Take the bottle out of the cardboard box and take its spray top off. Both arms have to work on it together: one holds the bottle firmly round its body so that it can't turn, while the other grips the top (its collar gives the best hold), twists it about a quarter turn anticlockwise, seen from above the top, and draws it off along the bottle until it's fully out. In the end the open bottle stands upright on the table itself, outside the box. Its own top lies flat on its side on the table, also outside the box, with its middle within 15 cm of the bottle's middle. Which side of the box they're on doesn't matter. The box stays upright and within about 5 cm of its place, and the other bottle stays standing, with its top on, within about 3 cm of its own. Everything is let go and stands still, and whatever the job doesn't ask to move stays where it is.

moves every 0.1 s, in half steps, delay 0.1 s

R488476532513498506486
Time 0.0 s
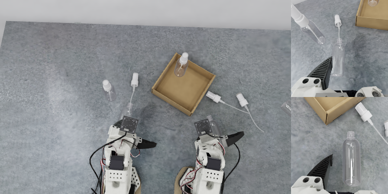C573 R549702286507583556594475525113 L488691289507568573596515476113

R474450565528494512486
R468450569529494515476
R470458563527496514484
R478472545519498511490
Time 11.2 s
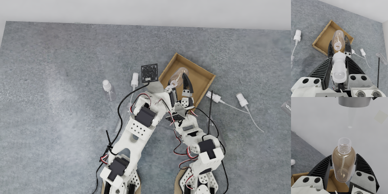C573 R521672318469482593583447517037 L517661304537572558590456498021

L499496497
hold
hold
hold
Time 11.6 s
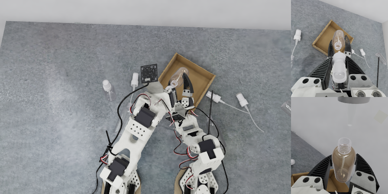C573 R521672318469482593583447517037 L517660304537572559589455498021

hold
R501498494497498503490 L481522498502502510490
R501494487491496507490 L462548497505504519490
R499490482488496508490 L453562497505506524490
R499498487491496505490 L467540501503500514490
R499498487491496505490 L474542504501502513490
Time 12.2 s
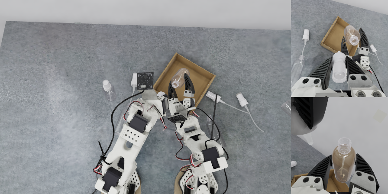C573 R522670317469484594585451519037 L512668302533574558593465492021

R499496482489496506490 L472556510505506519490
R498494480488496508490 L466570509501506522490
R497498481486496507490 L473570512502508520490
R495500481486494507490 L480572515502510520490
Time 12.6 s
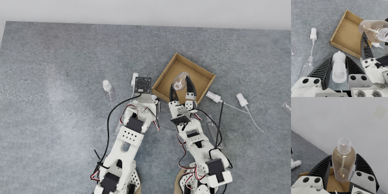C573 R522669314469490594587457524037 L506680303526576559597479485021

R495500481488494508490 L484574517500512520490
R495500487493496506490 L487548510499506513490
R494502489491496505490 L492552509497506512490
R492508483486494507490 L494562519501510513490
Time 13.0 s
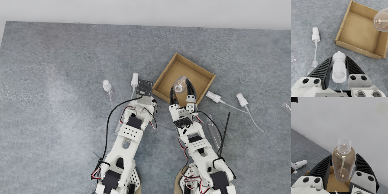C573 R522668312467494594588461528037 L505689306524576560597487477021

R492506483488494508490 L493572517496510515490
R491510481486492507490 L493564512497508512490
R488512477481492509490 L494562508498506510490
R485516478480490511490 L492548503498502506490
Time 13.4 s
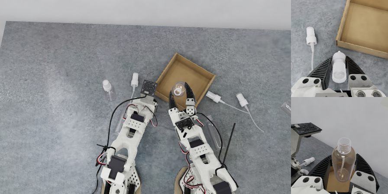C573 R521670309464504593589471536037 L506703310523578558595496469021

R485520480483490510490 L492534499
R485526480481490509490 L492520499499498502514
R483528479479490508490 L490514498
R480532481480490507490 L488504502499496502516
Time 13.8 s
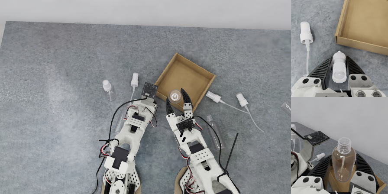C573 R519674306458512590588482543037 L505706310522578559595496468031

R479534482480490507490 L487498501497496501508
R478540484480490507490 L484476502497494501509
R478548486478490506490 L480456502497492501506
R480548487479492504490 L464444513502484501500
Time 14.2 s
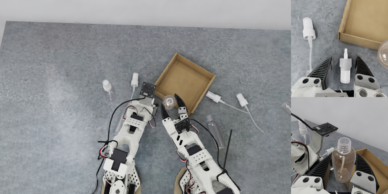C573 R515679304453519586587491549037 L503705309520581556596496471041

R480544487481492503490 L451448518502476501500
R484534487486494503490 L456460516500480500500
R490534489488494502490 L469474511500486500500
R489538491490496502490 L475484507502490501500
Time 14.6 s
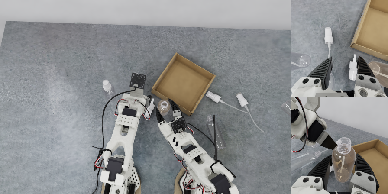C573 R512686303449526582584499554037 L496695312513580558599496483043

R492542492491496501490 L485492504500494500500
R496534494494498499490 L490498502
R495520496 L494502499
R493510495 L494502499
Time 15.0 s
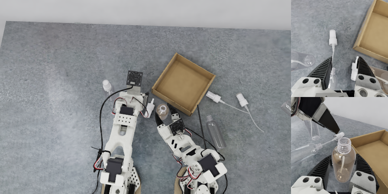C573 R512693302448530580584501554037 L495693313512580559599496485043

R492508492498494499514 L494504499
R491508490496494498512 L494504499
R490496487494494498519 L496502500
R491480490496494498512 L496502500
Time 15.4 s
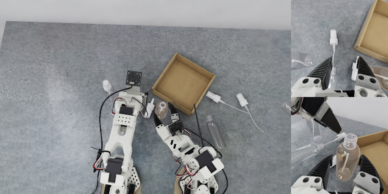C573 R510693301446530579583501556048 L494693313512580559599496486043

R494456493502496501508
R500450489
R499444491
R501450494
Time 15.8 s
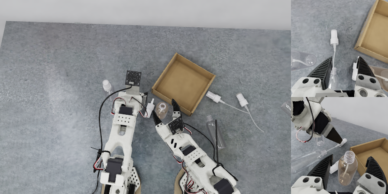C573 R510684300446532578582501557057 L494693313511580559599496486043

R500462496
R498464499
R498472499501500503500
R500474500
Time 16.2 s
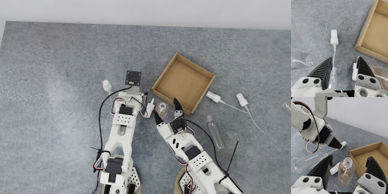C573 R510678300446532578582501557057 L494693313511580559599496486043

R500480500
R498482499
R501482498
R501482498499500502500
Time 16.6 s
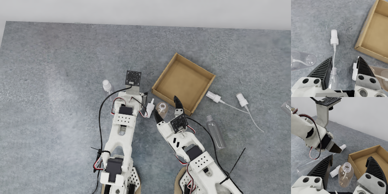C573 R510674300446531578582501557057 L494693313511580559599496486043

R500484500
R500488500
R500496500
hold
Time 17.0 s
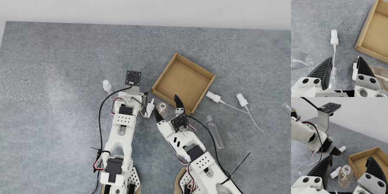C573 R510672300446531578582501557057 L494693313511580559599496486043

hold
hold
hold
hold
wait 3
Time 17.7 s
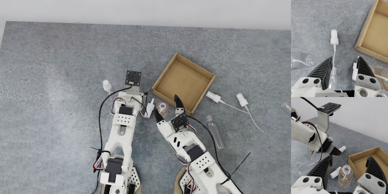C573 R510672300446531578582502557057 L494693313511580559599496486043

hold
hold
hold
hold
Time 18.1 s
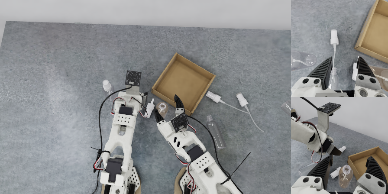C573 R510672300446531578582502557057 L494693313511580559599496486043

hold
hold
hold
hold
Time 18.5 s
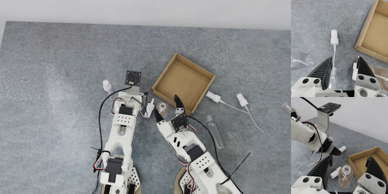C573 R510672300446531578582502557057 L494693313511580559599496486043

done
